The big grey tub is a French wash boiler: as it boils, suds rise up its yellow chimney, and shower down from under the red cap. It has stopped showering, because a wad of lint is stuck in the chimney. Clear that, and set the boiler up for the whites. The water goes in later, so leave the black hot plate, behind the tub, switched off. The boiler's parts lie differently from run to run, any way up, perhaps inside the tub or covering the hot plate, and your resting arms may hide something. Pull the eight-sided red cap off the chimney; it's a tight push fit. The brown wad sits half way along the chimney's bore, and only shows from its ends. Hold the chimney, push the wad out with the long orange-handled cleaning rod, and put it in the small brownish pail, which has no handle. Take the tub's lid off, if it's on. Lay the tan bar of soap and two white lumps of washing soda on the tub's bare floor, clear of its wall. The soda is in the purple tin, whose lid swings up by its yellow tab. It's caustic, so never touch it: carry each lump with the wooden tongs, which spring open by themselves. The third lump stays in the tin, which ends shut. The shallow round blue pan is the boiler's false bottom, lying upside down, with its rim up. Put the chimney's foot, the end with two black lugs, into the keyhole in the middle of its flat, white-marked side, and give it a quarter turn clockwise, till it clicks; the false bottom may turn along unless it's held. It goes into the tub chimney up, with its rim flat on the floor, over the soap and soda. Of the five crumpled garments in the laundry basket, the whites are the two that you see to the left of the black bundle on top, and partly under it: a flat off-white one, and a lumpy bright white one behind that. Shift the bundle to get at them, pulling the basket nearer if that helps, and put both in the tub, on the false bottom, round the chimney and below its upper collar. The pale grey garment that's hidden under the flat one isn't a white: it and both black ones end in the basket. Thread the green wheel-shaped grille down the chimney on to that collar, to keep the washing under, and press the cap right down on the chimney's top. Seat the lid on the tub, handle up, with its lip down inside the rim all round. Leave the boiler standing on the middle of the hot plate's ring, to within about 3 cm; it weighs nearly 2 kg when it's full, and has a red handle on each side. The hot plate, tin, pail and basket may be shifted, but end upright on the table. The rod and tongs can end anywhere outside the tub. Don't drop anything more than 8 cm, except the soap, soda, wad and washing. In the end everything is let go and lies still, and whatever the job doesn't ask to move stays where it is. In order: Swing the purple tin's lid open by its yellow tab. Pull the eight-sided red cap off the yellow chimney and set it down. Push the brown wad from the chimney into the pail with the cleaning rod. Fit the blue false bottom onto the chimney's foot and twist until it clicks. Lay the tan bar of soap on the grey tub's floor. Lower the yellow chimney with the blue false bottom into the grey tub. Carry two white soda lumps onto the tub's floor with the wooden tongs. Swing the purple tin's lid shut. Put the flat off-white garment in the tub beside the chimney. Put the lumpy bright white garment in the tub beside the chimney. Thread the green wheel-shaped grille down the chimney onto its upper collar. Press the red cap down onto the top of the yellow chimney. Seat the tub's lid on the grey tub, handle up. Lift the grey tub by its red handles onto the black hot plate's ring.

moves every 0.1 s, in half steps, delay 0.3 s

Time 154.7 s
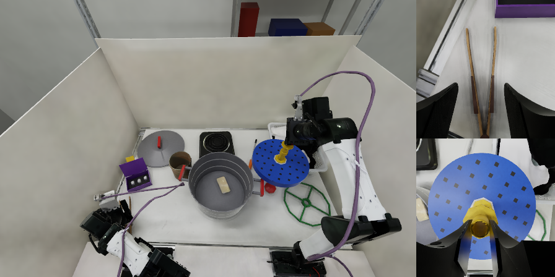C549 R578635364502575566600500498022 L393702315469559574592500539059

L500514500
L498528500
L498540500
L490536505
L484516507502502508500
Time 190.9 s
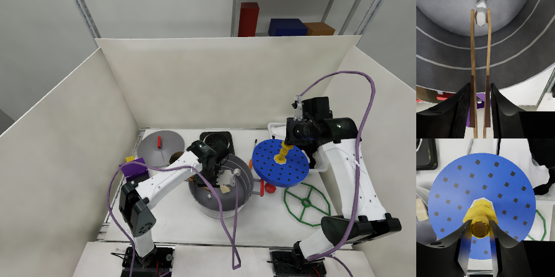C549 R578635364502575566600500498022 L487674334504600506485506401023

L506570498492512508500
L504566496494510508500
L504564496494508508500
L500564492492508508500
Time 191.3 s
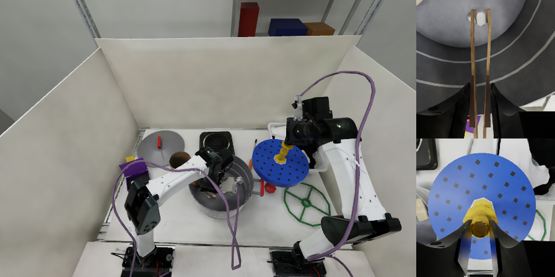C549 R578635364502575566600500498022 L489683334501600503479503402023

L498560494492508508500
L498554494492506508500
L498554492492506508500
L496556492492506508500
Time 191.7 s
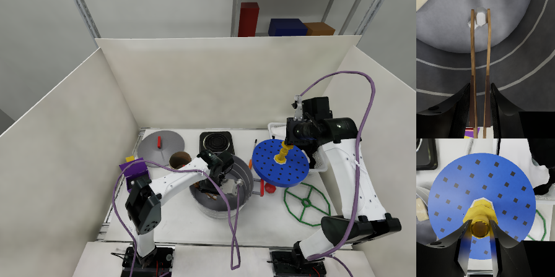C549 R578635364502575566600500498022 L490686334502600503478503403023

L493558490493506510500
L493554490493506510500
L493546490493506510500
L493542490492506508514
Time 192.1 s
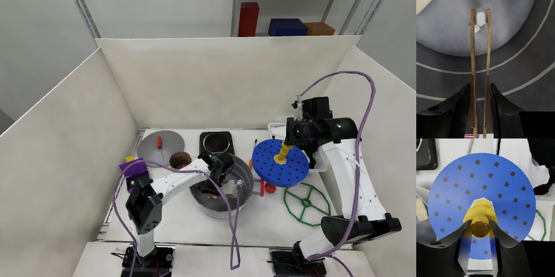C549 R578635364502575566600500498022 L491689334502600503477504403023

L493540488493506510500
L491540488493506510500
L491540488493506510489
L491536488493506510488
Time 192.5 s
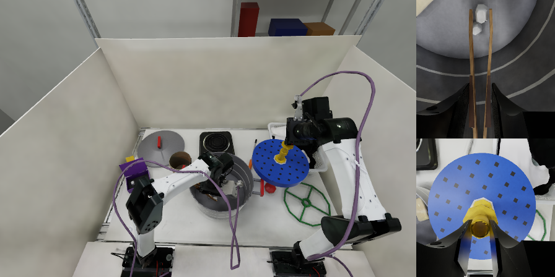C549 R578635364502575566600500498022 L491690334502600504477504403031

L496522494494504506490
L500506498
hold
hold
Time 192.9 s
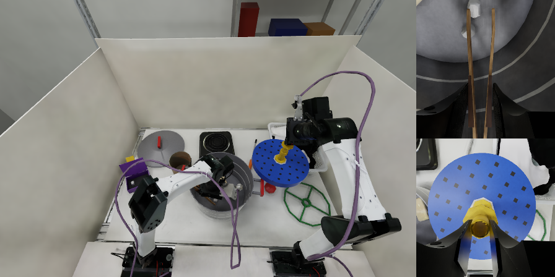C549 R578635364502575566600500498022 L490695333498600501475500403028

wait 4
L502472500
L502444500
L498408502500498496500
L494378502502498494500
L464366506505492484500
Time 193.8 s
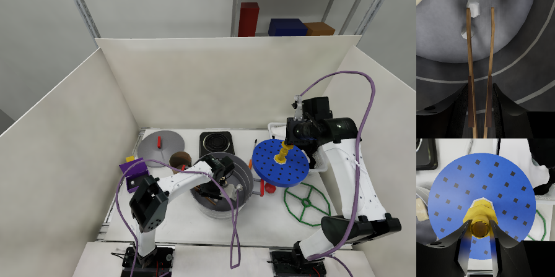C549 R578635364502575566600500498022 L490695333498600500475500403028

L432362509509484474500
L398366511512478465500
L416388508512482469500
L416396502516482467500
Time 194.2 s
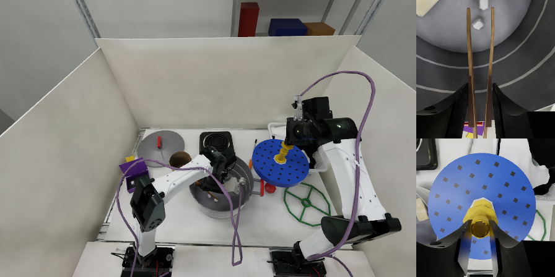C549 R578635364502575566600500498022 L491682335502600502475502403028

L423426492511486473500
L417438490511484473500
L410438493513480473500
L437450489513486479500
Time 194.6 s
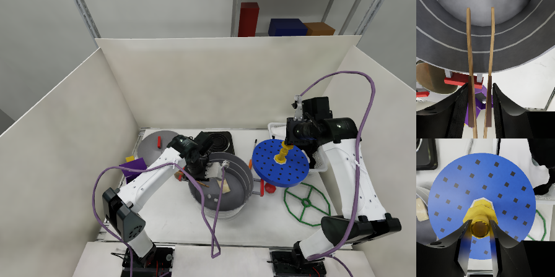C549 R578635364502575566600500498022 L478666339516598511488513402028

L441456485513486481500
L437464485513484481500
L421466486513480479500
L435466491515482483500
